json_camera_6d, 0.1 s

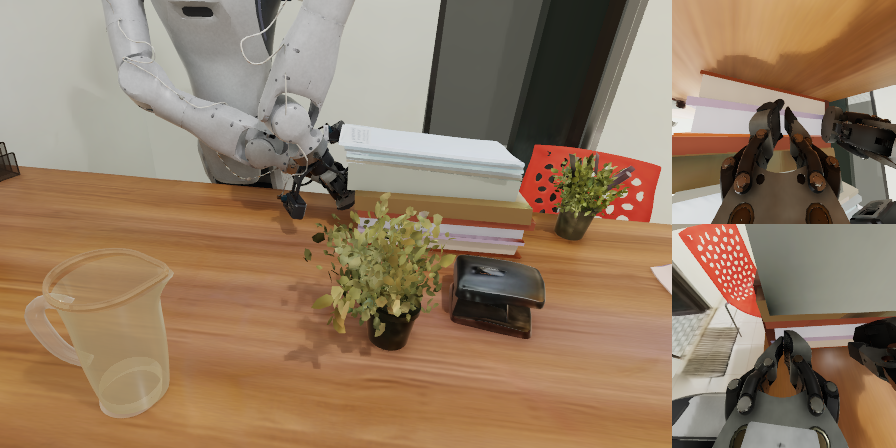R 54 -97 1069, 93 35 2, -16 48 -86, 0. L 31 -51 987, 52 63 57, -38 -43 82, 0. Camera 498, 4 -87 -50
{"right": {"position": [0.054, -0.097, 1.069], "rotation": [0.317, -0.804, -0.503, -0.159, 0.478, -0.864], "gripper": 0.000}, "left": {"position": [0.031, -0.051, 0.987], "rotation": [-0.764, 0.645, -0.017, -0.380, -0.429, 0.820], "gripper": 0.000}}

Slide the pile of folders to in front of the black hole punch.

{"right": {"position": [0.061, -0.102, 1.063], "rotation": [0.303, -0.806, -0.508, -0.165, 0.480, -0.861], "gripper": 0.000}, "left": {"position": [0.039, -0.050, 0.983], "rotation": [-0.756, 0.654, -0.020, -0.382, -0.417, 0.825], "gripper": 0.000}}
